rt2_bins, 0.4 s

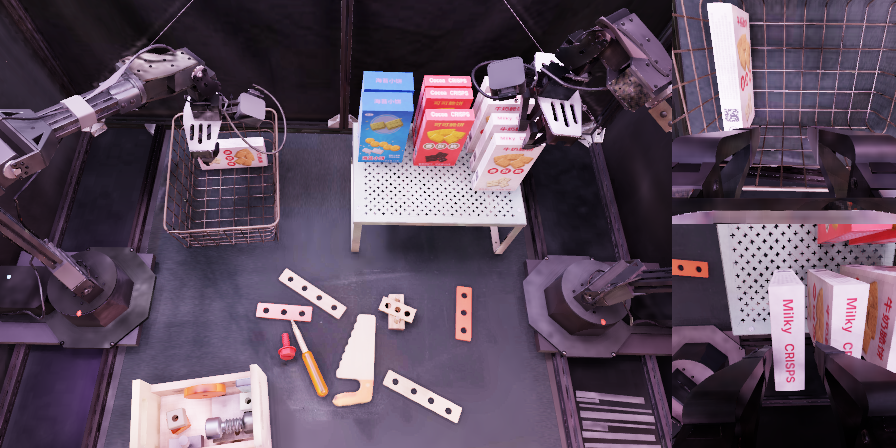R 196 -296 308, 0 15 -99, 100 1 0, 29. L 266 263 153, 1 2 -100, -99 -10 -1, 38. Camera -293 8 957, 44 0 -90, 2 -100 1

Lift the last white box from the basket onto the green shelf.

0 123 128 138 138 129 129 126 143 128 124 128 126 129 79
